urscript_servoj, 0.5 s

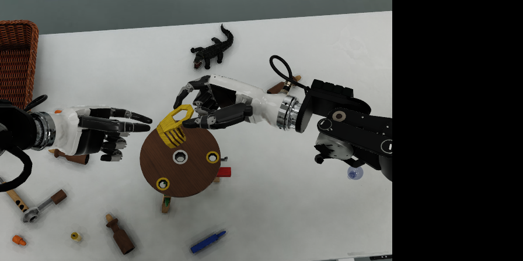R joints 64 -33 4 86 -15 5 7, 387 9 297, -21 90 37, 92 31 -24, 27, tips -66 116 168, -74 168 184, -68 118 134, -87 121 123, -107 124 112. L joints -74 46 -5 -93 -19 0 35, 384 67 275, 1 -100 2, 54 -1 -84, 57, tips 28 106 189, 29 195 198, 38 127 148, 59 132 142, 80 136 135. Camera 102 10 931, 37 -3 -93, -9 -100 0
servoj([1.1215, -0.5775, 0.0725, 1.5081, -0.2666, 0.0893, 0.1249]) # right
rq_move(180) # right
set_thumb([-0.066, 0.116, 0.168]) # right
set_index([-0.074, 0.168, 0.184]) # right
set_middle([-0.068, 0.118, 0.134]) # right
set_ring([-0.087, 0.121, 0.123]) # right
set_little([-0.107, 0.124, 0.112]) # right
servoj([-1.2945, 0.8047, -0.0876, -1.6244, -0.3378, -0.0005, 0.6124]) # left
rq_move(99) # left
set_thumb([0.028, 0.106, 0.189]) # left
set_index([0.029, 0.195, 0.198]) # left
set_middle([0.038, 0.127, 0.148]) # left
set_ring([0.059, 0.132, 0.142]) # left
set_little([0.080, 0.136, 0.135]) # left

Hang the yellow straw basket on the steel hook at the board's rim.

servoj([1.1214, -0.5748, 0.0750, 1.5056, -0.2664, 0.0894, 0.1269]) # right
rq_move(255) # right
set_thumb([-0.066, 0.115, 0.168]) # right
servoj([-1.2961, 0.7830, -0.0884, -1.6389, -0.3550, 0.0323, 0.6048]) # left
rq_move(82) # left
set_little([0.080, 0.135, 0.135]) # left
